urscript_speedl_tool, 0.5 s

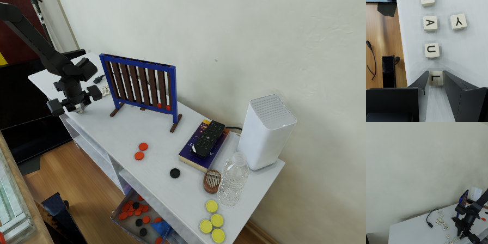R -434 551 644, -28 92 28, 76 3 65, 15. Camera 567, -1 70 72, 100 1 0

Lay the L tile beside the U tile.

speedl(in_tool([0.025, 0.013, -0.034, -0.01, 0.01, 0.02]), a=5)
rq_move(172)
